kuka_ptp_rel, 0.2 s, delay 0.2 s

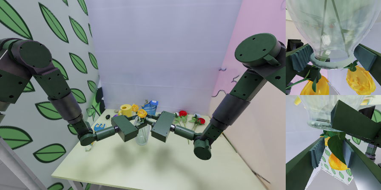R joints 29 101 -65 -115 -37 77 -18, 569 -10 217, 51 86 2, -85 51 -13, 34. L joints -47 101 82 -124 39 73 -9, 590 12 177, 62 -77 -15, 78 63 0, 77. Torso joints 543. Base. Camera 127 -1 557, 91 0 -42, 0 -100 0

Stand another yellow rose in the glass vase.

R: PTP_REL {A1 2.43, A2 -2.33, A3 0.15, A4 -5.54, A5 5.66, A6 -0.45, A7 1.44}
R: GRIP(33.9)
L: GRIP(65.8)
